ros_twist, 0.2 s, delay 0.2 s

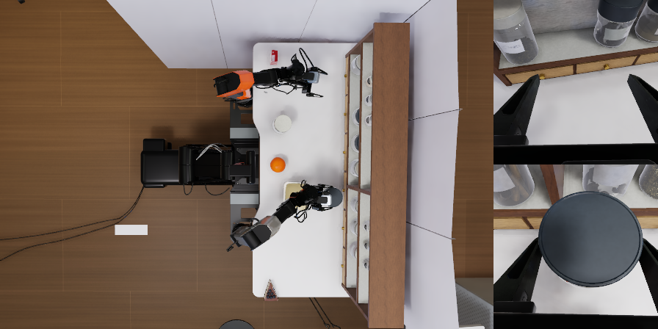R 395 -129 138, 87 0 -49, 0 -100 0, 86. L 338 351 201, 92 -15 -36, -16 -99 0, 92. Camera 10 55 2001, 1 -3 -100, 100 2 1

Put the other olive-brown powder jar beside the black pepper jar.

right_twist: {linear: {x: -0.006, y: 0.145, z: -0.002}, angular: {x: 0.00, y: 0.00, z: 0.00}}
right_gripper: {position: 0.071}
left_twist: {linear: {x: 0.000, y: 0.000, z: 0.000}, angular: {x: 0.00, y: 0.00, z: 0.00}}
left_gripper: {position: 0.094}
